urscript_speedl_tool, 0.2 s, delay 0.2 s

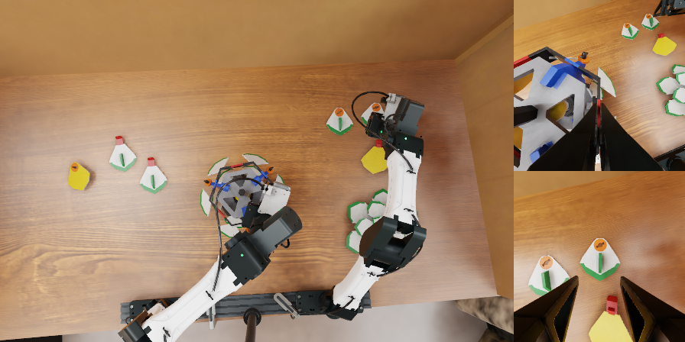R 388 1040 282, 10 87 49, 98 0 -19, 56. L 42 901 30, 17 83 53, 95 0 -32, 4. Camera 1115, 1 99 12, 100 -1 0

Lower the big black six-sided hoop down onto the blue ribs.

speedl(in_tool([0.000, 0.000, 0.000, 0.00, 0.00, 0.00]), a=5) # right
rq_move(107) # right
speedl(in_tool([-0.001, 0.000, 0.005, 0.00, 0.00, 0.00]), a=5) # left
rq_move(255) # left
